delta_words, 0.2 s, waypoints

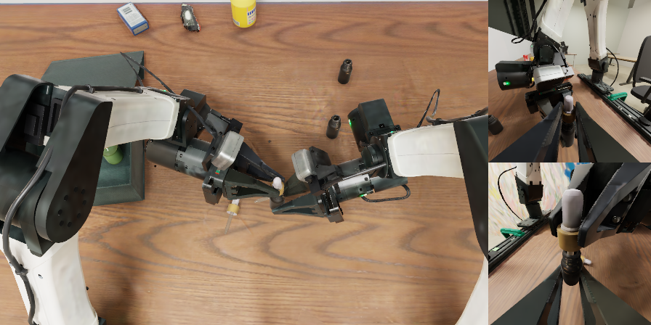R 22 627 237, -94 28 -17, -18 2 98, 22. L 14 564 239, 93 1 -36, -36 -4 -93, 19. Camera 711, -5 90 44, 100 5 0

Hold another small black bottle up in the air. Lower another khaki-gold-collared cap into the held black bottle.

R close 12 L right 1 down 9 tipaway 1 cw 1 tipleft 1 close 15
